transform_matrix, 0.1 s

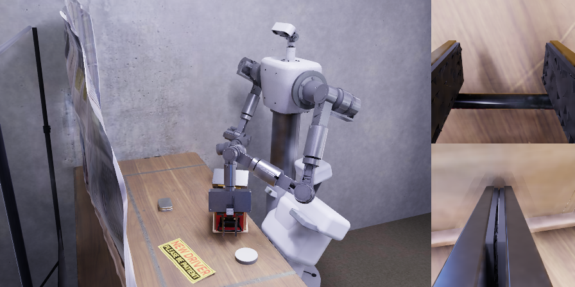R 394 201 48, 40 71 -58, 87 -50 0, 0. L 473 422 52, 8 21 -97, 93 -37 -1, 41. Camera 994 1674 924, -32 -88 -34, -94 35 0
right matrix: 0.293 0.866 0.405 0.394 0.502 -0.499 0.706 0.201 0.814 -0.004 -0.581 0.048; gripper: 0.000
left matrix: 0.358 0.930 0.077 0.473 0.906 -0.367 0.210 0.422 0.224 -0.005 -0.975 0.052; gripper: 0.041

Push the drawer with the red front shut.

left matrix: 0.356 0.931 0.079 0.472 0.906 -0.365 0.216 0.419 0.230 -0.005 -0.973 0.052; gripper: 0.040
